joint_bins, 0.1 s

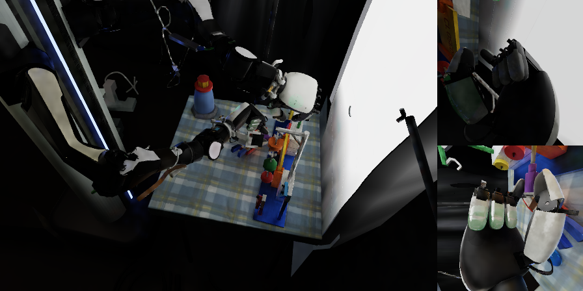R joints -32 -88 76 -36 24 -111, 526 47 74, 57 12 -81, -7 -98 -18, 17, tips 50 99 67, 58 64 77, 27 85 -4, 45 78 -12, 57 81 -32. L joints -4 -102 90 63 62 9, 582 14 210, 9 -26 -96, 100 4 8, 13, tips 38 -93 71, 40 -58 76, 18 -76 6, 34 -76 -8, 48 -75 -21. Camera 505 -573 815, -13 59 -79, 98 21 0

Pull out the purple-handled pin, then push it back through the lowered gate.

129 127 129 126 128 131 9 128 128 128 128 128 128 128 128 128 128 128 128 128 128 128 128 128 128 128 128 128 50 128 128 128 128 128 128 128 128 128 128 128 128 128 128 128
